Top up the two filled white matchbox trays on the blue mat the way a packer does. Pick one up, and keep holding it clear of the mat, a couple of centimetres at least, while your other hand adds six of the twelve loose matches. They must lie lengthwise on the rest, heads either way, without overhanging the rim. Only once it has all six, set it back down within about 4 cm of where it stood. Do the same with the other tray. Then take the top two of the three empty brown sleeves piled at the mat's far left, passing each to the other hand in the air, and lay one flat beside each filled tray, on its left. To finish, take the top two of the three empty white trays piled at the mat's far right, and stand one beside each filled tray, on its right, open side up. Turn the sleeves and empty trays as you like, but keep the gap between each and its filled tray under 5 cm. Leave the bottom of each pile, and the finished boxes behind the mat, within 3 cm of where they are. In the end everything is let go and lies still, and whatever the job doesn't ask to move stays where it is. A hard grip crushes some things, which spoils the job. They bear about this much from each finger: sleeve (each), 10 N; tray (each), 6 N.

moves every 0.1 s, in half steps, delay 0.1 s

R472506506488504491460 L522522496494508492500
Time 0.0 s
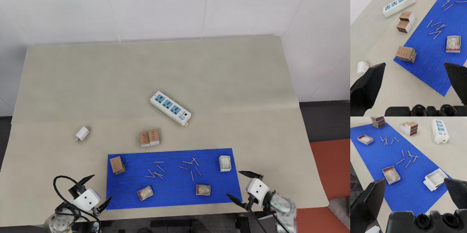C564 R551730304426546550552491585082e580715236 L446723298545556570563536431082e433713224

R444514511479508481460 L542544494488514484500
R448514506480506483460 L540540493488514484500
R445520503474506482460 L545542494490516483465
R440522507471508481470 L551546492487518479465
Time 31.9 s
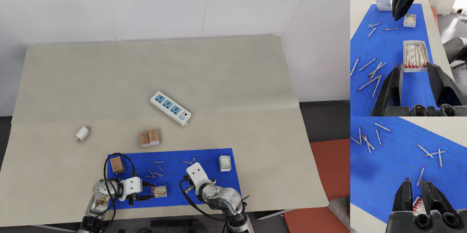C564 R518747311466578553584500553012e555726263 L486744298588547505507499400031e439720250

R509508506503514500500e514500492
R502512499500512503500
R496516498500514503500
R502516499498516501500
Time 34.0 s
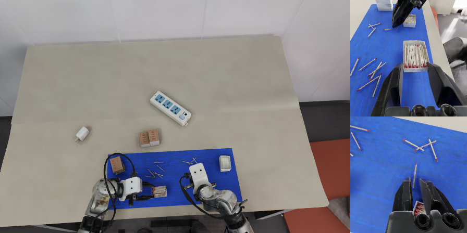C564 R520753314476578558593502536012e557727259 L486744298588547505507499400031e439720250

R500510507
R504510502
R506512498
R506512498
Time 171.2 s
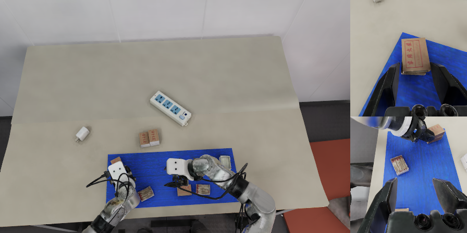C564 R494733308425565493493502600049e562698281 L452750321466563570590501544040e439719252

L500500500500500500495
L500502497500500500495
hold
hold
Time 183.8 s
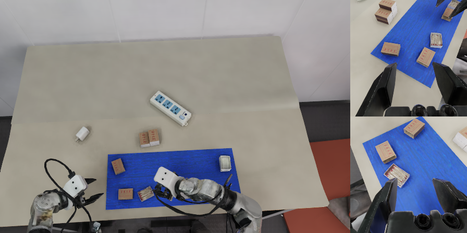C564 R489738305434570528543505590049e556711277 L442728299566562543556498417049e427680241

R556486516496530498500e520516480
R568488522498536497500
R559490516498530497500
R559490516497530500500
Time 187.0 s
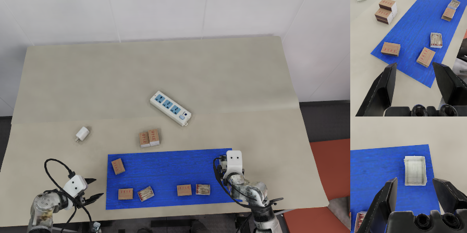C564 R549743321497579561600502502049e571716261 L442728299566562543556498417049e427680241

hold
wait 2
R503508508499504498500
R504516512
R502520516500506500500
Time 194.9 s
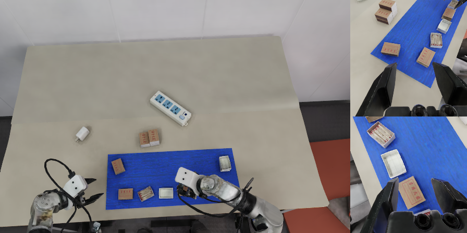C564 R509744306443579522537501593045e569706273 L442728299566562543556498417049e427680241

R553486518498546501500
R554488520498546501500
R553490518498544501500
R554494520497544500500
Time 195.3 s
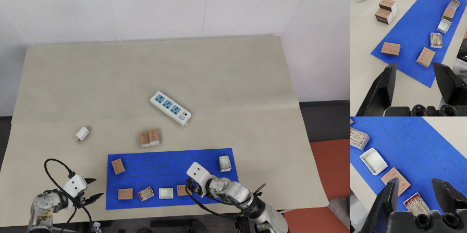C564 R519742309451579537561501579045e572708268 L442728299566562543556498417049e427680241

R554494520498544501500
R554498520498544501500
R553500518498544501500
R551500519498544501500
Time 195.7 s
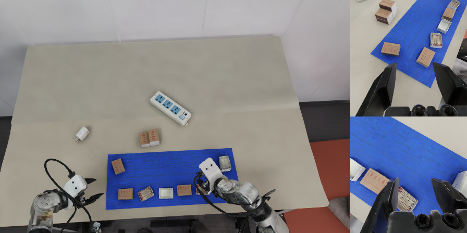C564 R529741313464579549581500559045e573711265 L442728299566562543556498417049e427680241

R550502518497544502500
R550506518497544502500
R550506520498544504500
R531504512498528504500
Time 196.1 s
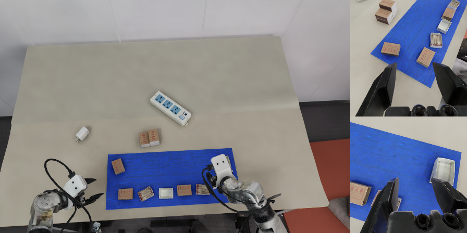C564 R539742317479579557594500534045e573713262 L442728299566562543556498417049e427680241

R527506510500526503500
R524508509498526501500
R525508511498526504500
R516506505498516504500
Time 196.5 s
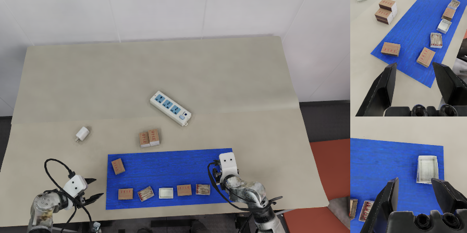C564 R545743320490579560599500517045e573715261 L442728299566562543556498417049e427680241

R512508503498514501500
R508510501498512501500
R510510503498514501500
R511510502498512501500
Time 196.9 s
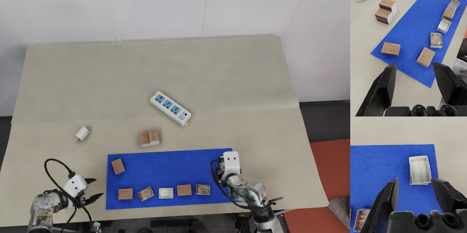C564 R548744321495579561600500507045e572716261 L442728299566562543556498417049e427680241

R510510503498512501500
R511512505498512501500
R507508502498510501500
R506506501
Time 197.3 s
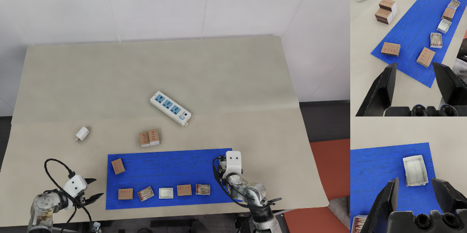C564 R550745322499579561600501499045e571716261 L442728299566562543556498417049e427680241

hold
R498504497
R496502498
R496502498
R496502498
R496502498
R496502498
hold
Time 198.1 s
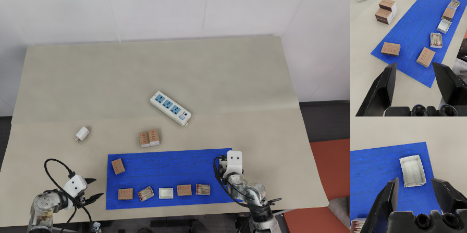C564 R550746322500580560600501497045e571717260 L442728299566562543556498417049e427680241

hold
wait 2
R500506507500488500500
R501512514500478500500
R505512514500480497500
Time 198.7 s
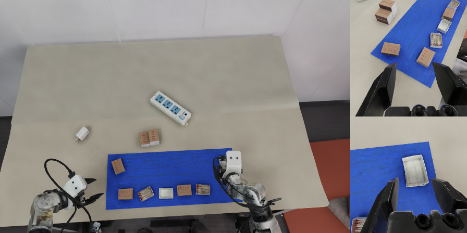C564 R549746322497580560600502502045e571716261 L442728299566562543556498417049e427680241

R508514511500484497500
R504512509500486497500
R509512513500486497500
R505506511502490499500
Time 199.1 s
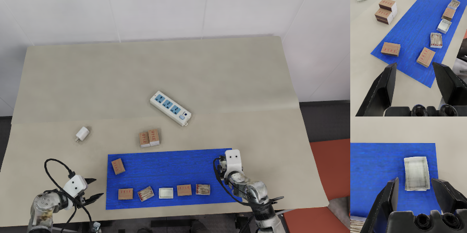C564 R549749324491580559599502513045e573714261 L442728299566562543556498417049e427680241

R509508508
R504510509
R508508507502502499495
R506504505502502499495
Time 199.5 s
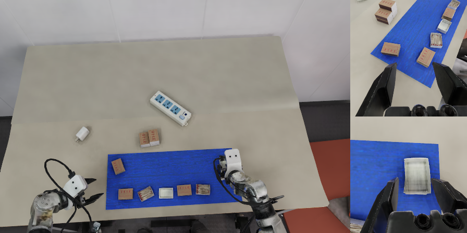C564 R550751325489580559599502516045e573714261 L442728299566562543556498417049e427680241

R504500505502502499495
R502500503500500500495
R504500502500500500495
R504498502500500500495
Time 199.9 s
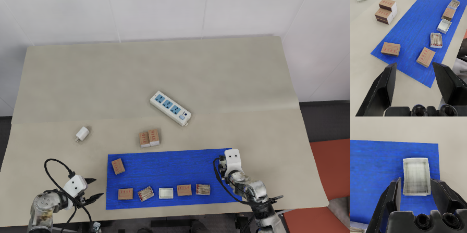C564 R550752325489580559599502516038e573714262 L442728299566562543556498417049e427680241

R505496504502502499495
R505496504502502499495
R504496502502500499495
hold
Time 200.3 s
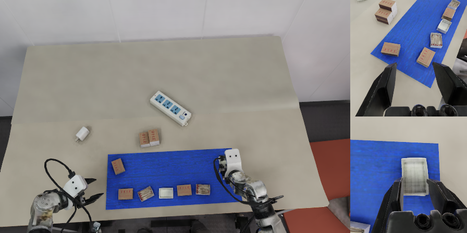C564 R550752325489580559599502516032e573714262 L442728299566562543556498417049e427680241

hold
hold
hold
R497480492500492500495
R498460484500486500509
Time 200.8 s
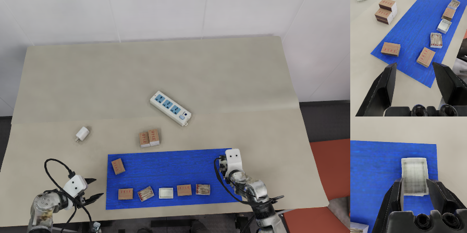C564 R551751325490579560599501516031e574713261 L442728299566562543556498417049e427680241

R494460455498474501500
R486472431497464502500
R486484441498470504500
R483500443498470504500
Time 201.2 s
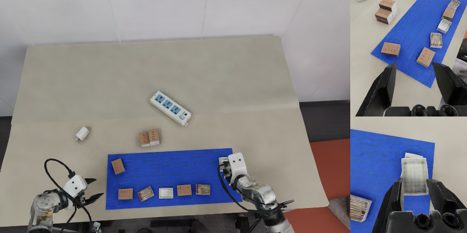C564 R552745318483580558596499529031e579709257 L442728299566562543556498417049e427680241

R484512445498472504500
R493516446501472502500
R495508469501482502500
R496510481503486500500
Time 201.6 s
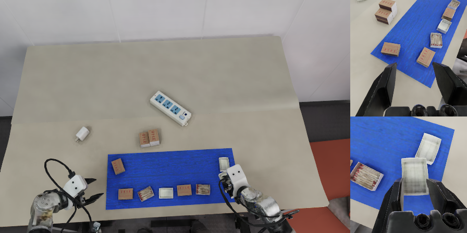C564 R550747309472580553589502545031e583706249 L442728299566562543556498417049e427680241

R497516482501488502500
R502524479500488500500
R502522479499490498500
R502516486499494498500
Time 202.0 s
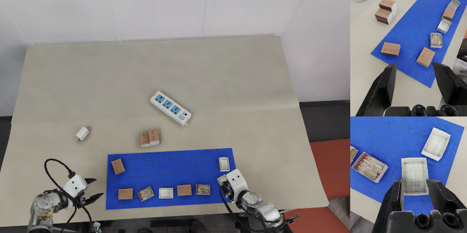C564 R549749306467579552586502551031e584705246 L442728299566562543556498417049e427680241

R502516489497494500500
R502518489
R505524489497496500500
R505524489
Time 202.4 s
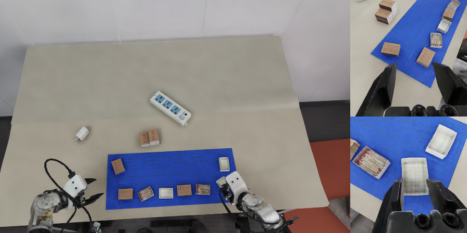C564 R548751305465579551584501555031e584705245 L442728299566562543556498417049e427680241

R504522492
R502516493497500500515
R502512493496500501515
R502510493496502501509
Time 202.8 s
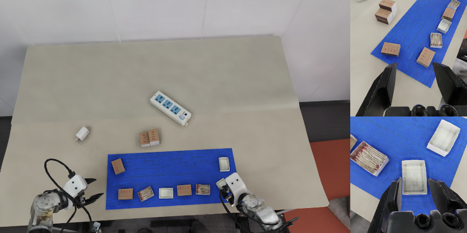C564 R549753305465579551583501556041e584706245 L442728299566562543556498417049e427680241

R502508493
R502508493
R501506494
R500504497
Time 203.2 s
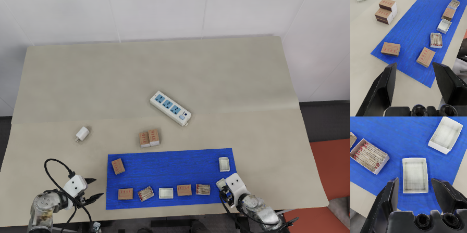C564 R549753304465579550583502556045e584706244 L442728299566562543556498417049e427680241

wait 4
R503474498
R507446500
R518412501
R528396504
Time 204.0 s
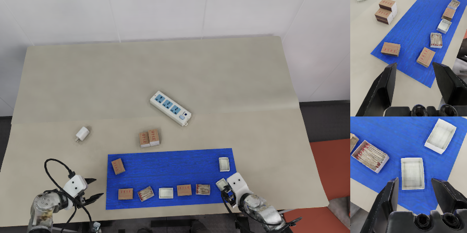C564 R551749304466580549583501555045e585702244 L442728299566562543556498417049e427680241

R541390505
R546392506
R532426509
R513456511505500504500
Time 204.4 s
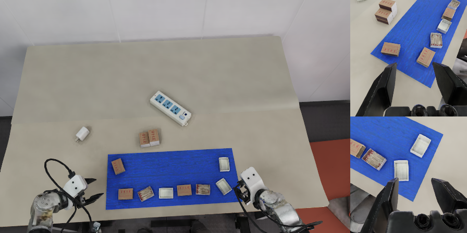C564 R558733303467581549583501555045e588690242 L442728299566562543556498417049e427680241

R499482506
R502492503
R502494503
R502494503
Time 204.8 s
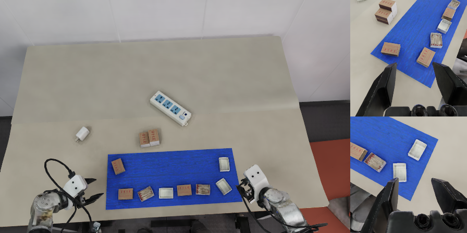C564 R559730304466580550583502555045e588688242 L442728299566562543556498417049e427680241

R502494503
R500496503
hold
hold
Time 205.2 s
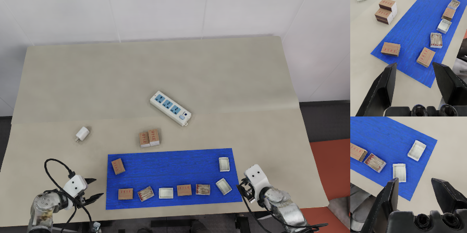C564 R559729304465579550583501555045e588688242 L442728299566562543556498417049e427680241

hold
hold
hold
hold
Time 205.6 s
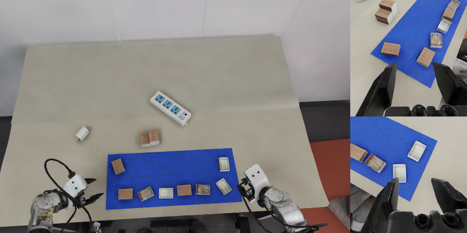C564 R559729304465579550583501555045e588688242 L442728299566562543556498417049e427680241

hold
hold
hold
hold
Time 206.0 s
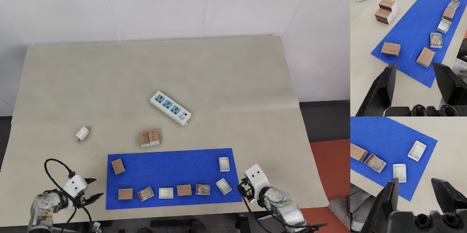C564 R559729304465579550583502555045e588688242 L442728299566562543556498417049e427680241

hold
hold
hold
hold
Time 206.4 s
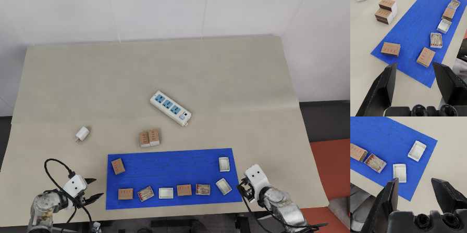C564 R559729304465579550583502555045e588688242 L442728299566562543556498417049e427680241

done
